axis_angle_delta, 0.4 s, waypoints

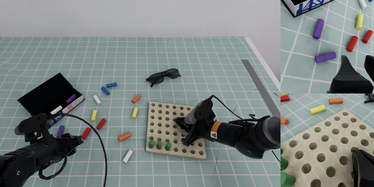R 331 -113 25, 58 60 -55, 72 -70 -1, 0. L 247 219 57, 61 -19 -77, 19 -91 37, 30. Camera 25 32 554, 63 -2 -78, -2 -100 2

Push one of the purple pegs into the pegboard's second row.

right position: -0.2 -0.2 -0.4; rotation: -0.62 0.79 -0.05 2.4
left position: 0.3 3.6 -0.2; rotation: 0.78 -0.54 -0.33 14.1; gripper: 3.1
